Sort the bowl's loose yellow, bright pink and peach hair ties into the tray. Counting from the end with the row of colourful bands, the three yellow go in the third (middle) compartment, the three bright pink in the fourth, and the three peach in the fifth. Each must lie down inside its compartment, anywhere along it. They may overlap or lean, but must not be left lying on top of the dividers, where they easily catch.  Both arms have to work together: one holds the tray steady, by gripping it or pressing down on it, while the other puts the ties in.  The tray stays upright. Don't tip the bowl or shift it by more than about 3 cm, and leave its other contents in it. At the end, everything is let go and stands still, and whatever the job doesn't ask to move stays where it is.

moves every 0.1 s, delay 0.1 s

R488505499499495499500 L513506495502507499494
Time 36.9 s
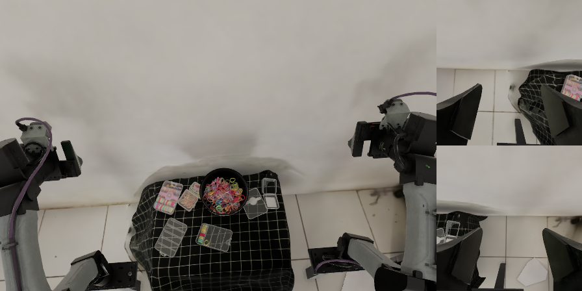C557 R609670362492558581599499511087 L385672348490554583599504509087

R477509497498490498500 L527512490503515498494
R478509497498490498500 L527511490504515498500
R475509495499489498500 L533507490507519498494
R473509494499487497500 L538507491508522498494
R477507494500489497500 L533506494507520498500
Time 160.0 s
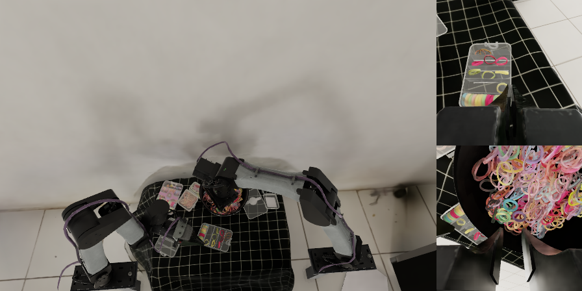C557 R502733336485599504579509561026 L484744303593525474473502404001

R501503499499499499500
R501506498
R502509498499499498500
R503511498498499497500
R502513498498499497500
R501511499499499497500
R501507499
R500504499
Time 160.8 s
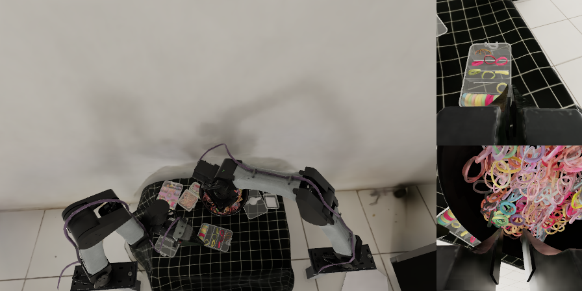C557 R503737336489599502579508561026 L484744303593525474473502404001

hold
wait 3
R500502499
R500503499
R500502500499499500482
R500502500499500500482
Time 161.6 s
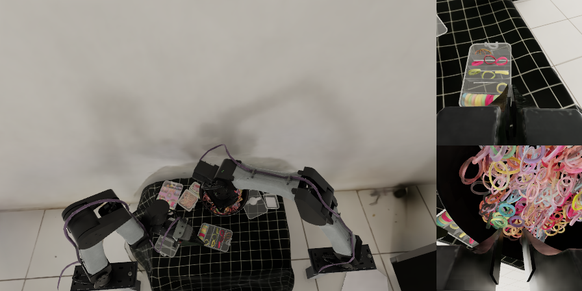C557 R503737336489599502579507561018 L484744303593525474473502404001

R500502499499500500490
R499501499499500500492
R499501499500499500492
R499501499500499500492
R497486500501500504490
R495471502503500508490
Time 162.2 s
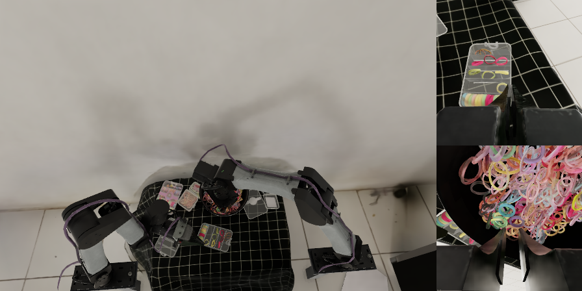C557 R504737336489599502579507561018 L484744303593525474473502404001

R495456502504501508490
R495442502504502507490
R495442494508508508490
R494448486511515509490
R498461474513521507490
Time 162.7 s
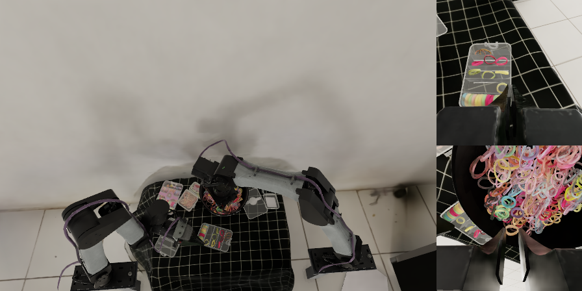C557 R503730336488599505581507558018 L484744303593525474473502404001

R498472464513524506490
R497479461514526506490
R497481463515528507490
R496481469516529508490
R497482473516530509490
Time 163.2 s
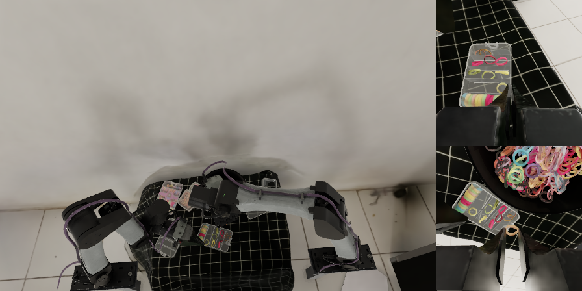C557 R503728319492597522592499539018 L484744303593525474473502404001

R499491475515528508490
R501500476513526507490
R502505480511522506490
R502511487509518505490
R502515493508515504490
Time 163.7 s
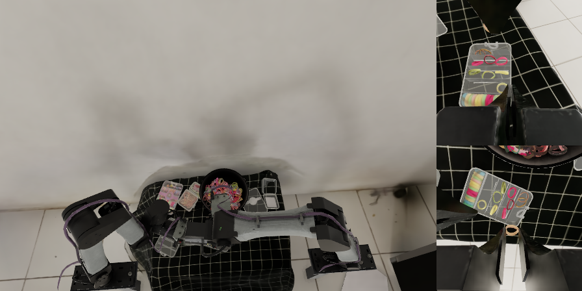C557 R501730305495593538599501511018 L484744303593525474473502404001

R502517497507512502490
R499514497506509503490
R496509497506507504490
R495506497505505505490
R493505498505504505490
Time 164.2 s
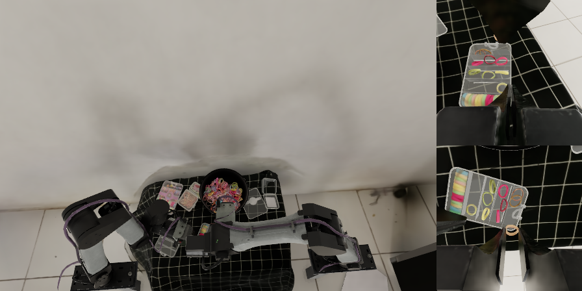C557 R504736304501591542600498501018 L484744303593525474473502404001

R494506498504504505490
R494506498504504505490
R494506497504504504490
R493503498504502504490
R493500499504501504490
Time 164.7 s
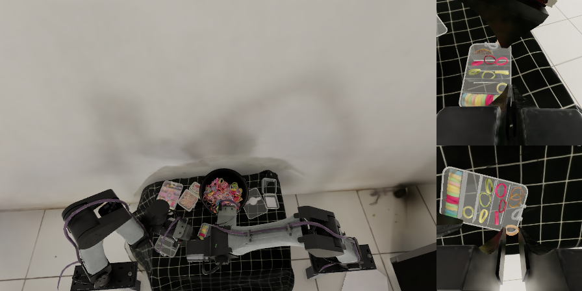C557 R504740302503590544600498497018 L484744303593525474473502404001

R492497500503501505490
R492496500503501505490
R493496500503501505490
R493496500503500505490
R494496500502500504490
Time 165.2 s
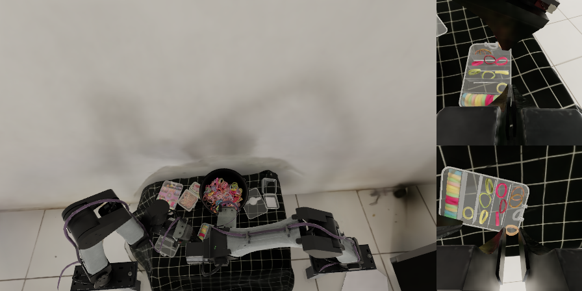C557 R503741302502589545600500496018 L484744303593525474473502404001

R496496500501500503490
R498496500
R499496500
R500496500
R499495500
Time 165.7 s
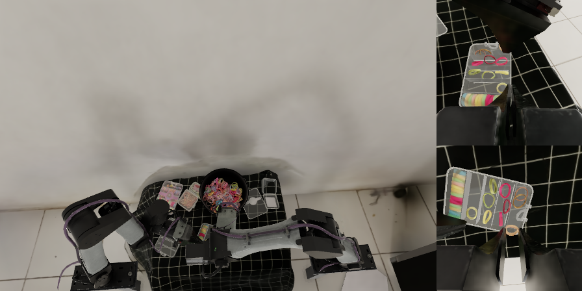C557 R502741302501589546600501496018 L484744303593525474473502404001

R499495500
R499495500
R499495500
R499496500
R499496499
R500496500
R500497500
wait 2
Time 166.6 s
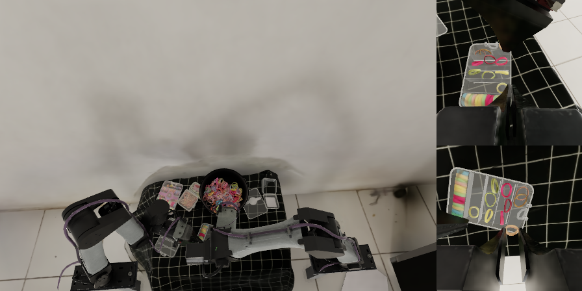C557 R502740302499589546600503496018 L484744303593525474473502404001

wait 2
R502504500500500498490
R504506500
R505507500500500497490
R505509501500500496490
R504509500500500496490
R504509500500500497490
R504509500500500497490
R504509500500500496514
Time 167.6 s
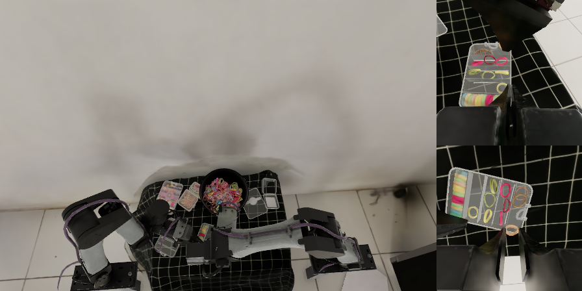C557 R503740302500589546600502496017 L484744303593525474473502404001

R504509500500500497507
R504509500500500497505
R504509500500500497500
R503508500500500497500
R503508500500500497500
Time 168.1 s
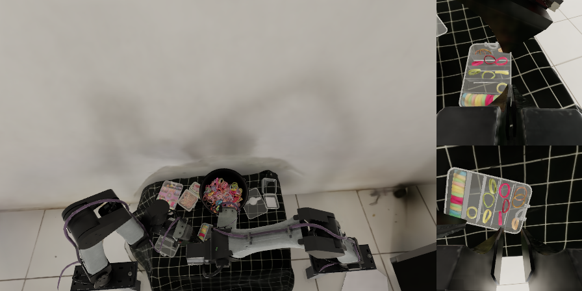C557 R503740302500589546600502496025 L484744303593525474473502404001

R502508500
R502505500
R501502500
hold
hold
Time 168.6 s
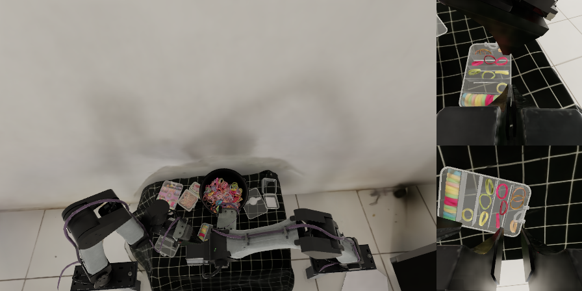C557 R503742302502589546600500496025 L484744303593525474473502404001

hold
R499495500500500501500
R498490500500500503500
R498489501502492504515
R498488503505485506515
R497486504507478508509
R492484504508474510500
R486481504508472512500
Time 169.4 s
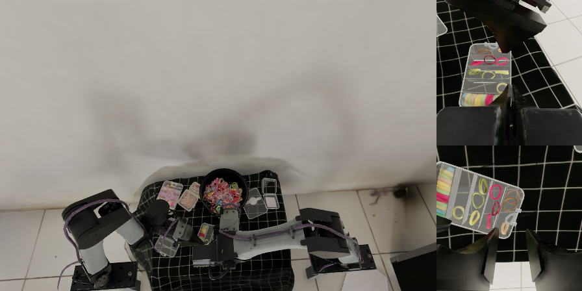C557 R507743303498587549600498508039 L484744303593525474473502404001

R480477504508471515500
R478475504508471515500
R479476504509471515500
R479477504509471515500
R480477504510471515500
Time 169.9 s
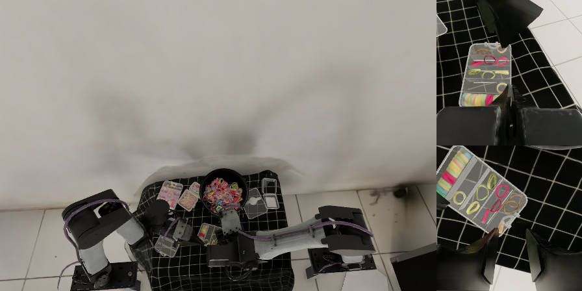C557 R509743305473583549590503544039 L484744303593525474473502404001

R481477504510471514500
R482478503509471514500
R481479503508471514500
R480479500507470515500
R479479501506470515500
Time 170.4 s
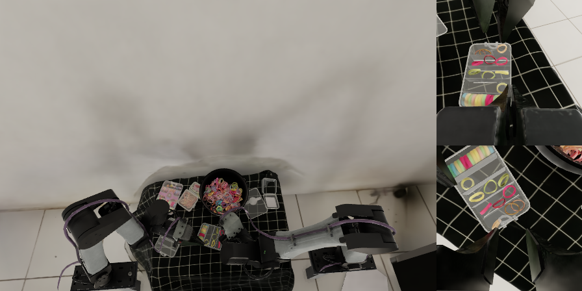C557 R511743306454577545570500571039 L484744303593525474473502404001

R475475501506470518500
R472471500505469520500
R471470499505468521500
R472469499506468521500
R472468498506468521500
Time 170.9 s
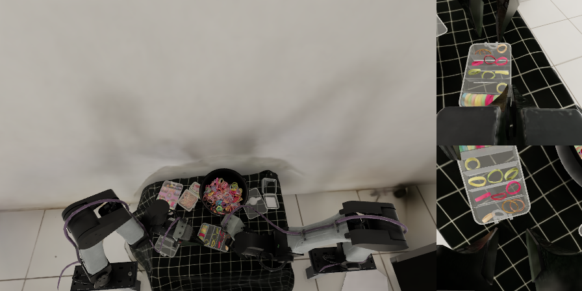C557 R513746309440574530543498590039 L484744303593525474473502404001

R472469496505475519500
R473471495503483517500
R475474495501489515500
R478476497500493514500
R481478498500495513500
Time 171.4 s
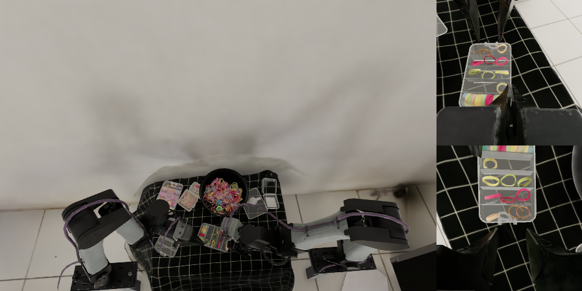C557 R511746308432570521527497596039 L484744303593525474473502404001

R482478499500496512500
R483479499499496512500
R483479499499496512500
R483479499499496512500
R484480500500497511500
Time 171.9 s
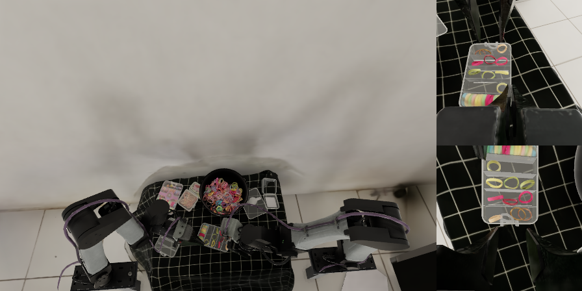C557 R510745308430569519525498597039 L484744303593525474473502404001

R486481500500498510500
R489483500500499508500
R492487501500500506500
R496493501500500504500
R499498501
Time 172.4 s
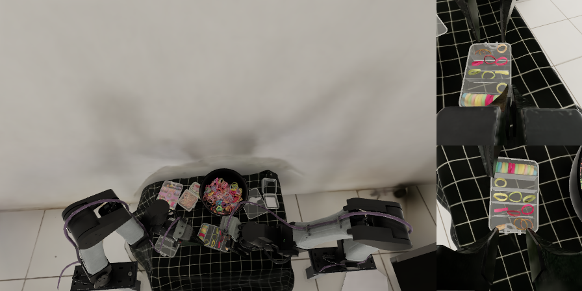C557 R507741308424563518523501597039 L484744303593525474473502404001

hold
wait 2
R502502501
R503504502
R503505502
R501505502
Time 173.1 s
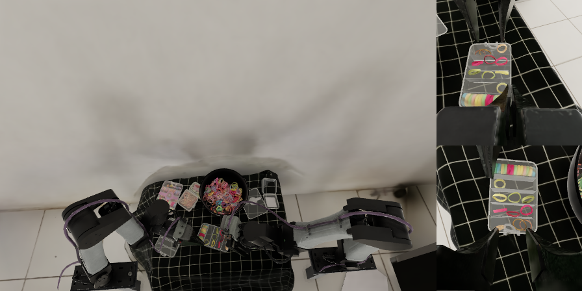C557 R507741309424562518523501597039 L484744303593525474473502404001

R498504501
R496504501
R496506501
R495508501
R494509502
